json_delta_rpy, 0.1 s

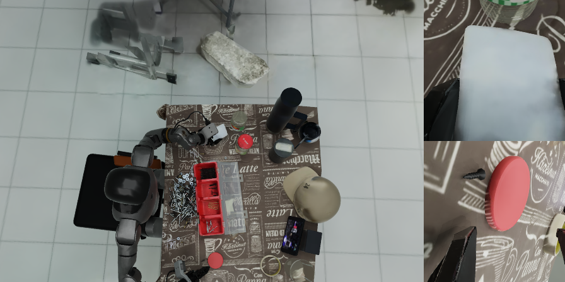R 280 -257 41, 65 52 -56, 43 36 83, 48. L 263 323 50, 62 48 -62, 60 -80 -2, 58. Camera 296 -77 1476, -4 25 -97, 99 12 -1

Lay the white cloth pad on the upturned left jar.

{"right": {"position": {"x": -3.2, "y": -2.7, "z": 11.2}}, "left": {"position": {"x": 0.5, "y": -0.2, "z": 2.3}, "grip": 0.58}}
